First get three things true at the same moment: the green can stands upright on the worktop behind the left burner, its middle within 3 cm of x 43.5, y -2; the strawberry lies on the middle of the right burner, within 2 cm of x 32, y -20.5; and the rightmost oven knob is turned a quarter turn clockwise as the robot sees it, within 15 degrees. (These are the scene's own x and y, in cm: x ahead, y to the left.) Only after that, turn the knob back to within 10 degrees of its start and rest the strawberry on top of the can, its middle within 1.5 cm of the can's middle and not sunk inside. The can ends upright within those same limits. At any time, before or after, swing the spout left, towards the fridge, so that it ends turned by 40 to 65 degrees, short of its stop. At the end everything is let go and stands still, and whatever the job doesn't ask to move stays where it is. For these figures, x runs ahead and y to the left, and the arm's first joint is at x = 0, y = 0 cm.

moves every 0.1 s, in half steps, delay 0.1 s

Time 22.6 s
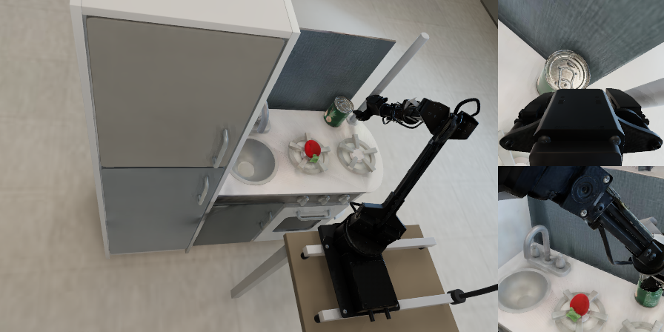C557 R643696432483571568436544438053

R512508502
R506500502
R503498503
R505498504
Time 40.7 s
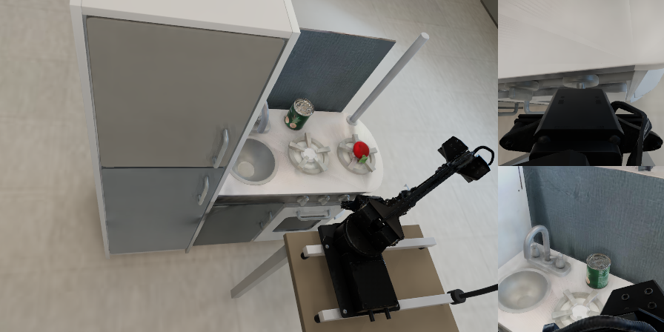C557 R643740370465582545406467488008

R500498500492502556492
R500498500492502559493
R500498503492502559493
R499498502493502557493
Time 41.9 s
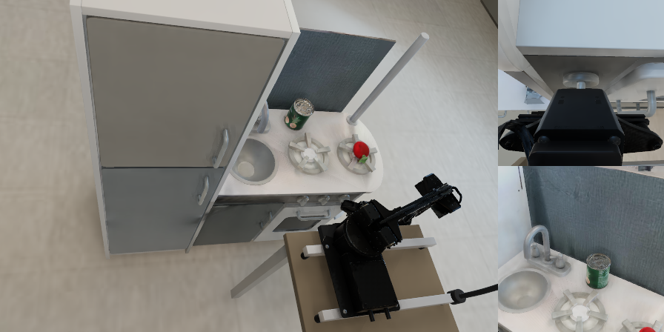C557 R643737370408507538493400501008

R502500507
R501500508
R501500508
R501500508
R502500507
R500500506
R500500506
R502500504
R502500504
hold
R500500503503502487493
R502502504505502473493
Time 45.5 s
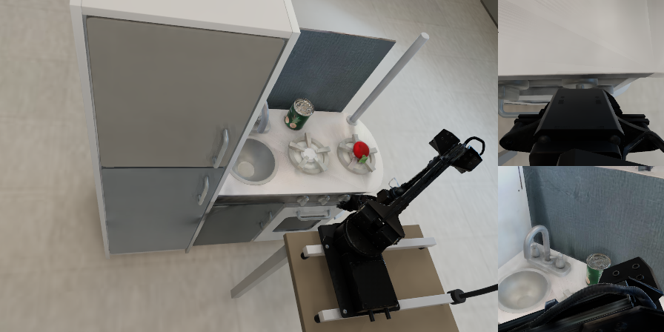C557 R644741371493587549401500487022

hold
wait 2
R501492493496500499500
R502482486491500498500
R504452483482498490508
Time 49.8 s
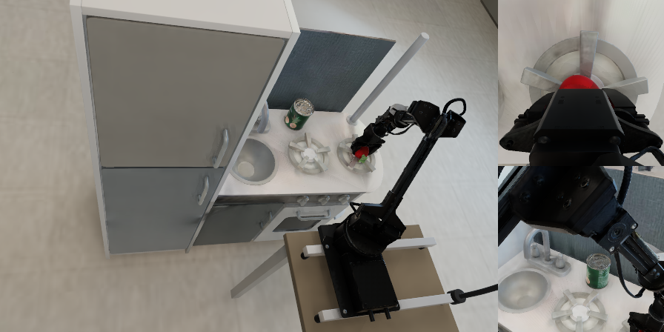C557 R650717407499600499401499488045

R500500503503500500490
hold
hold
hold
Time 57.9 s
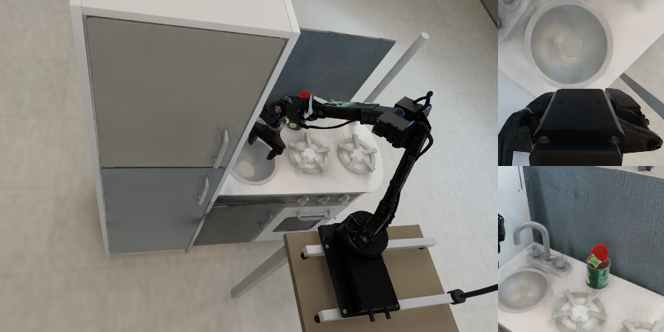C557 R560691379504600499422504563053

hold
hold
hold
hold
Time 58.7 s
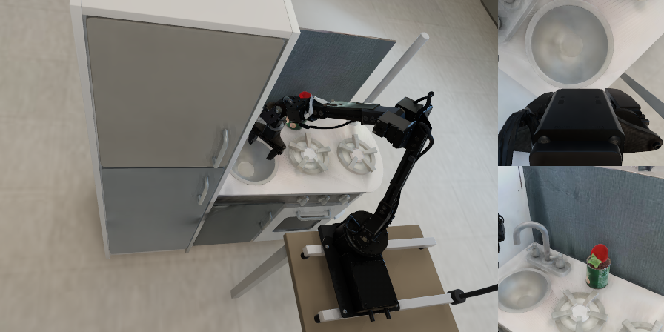C557 R560691379504600499422503563053

hold
hold
hold
hold
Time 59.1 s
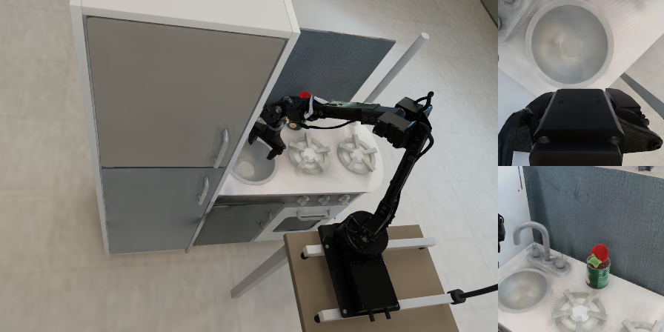C557 R560691379504600499422503563053

done
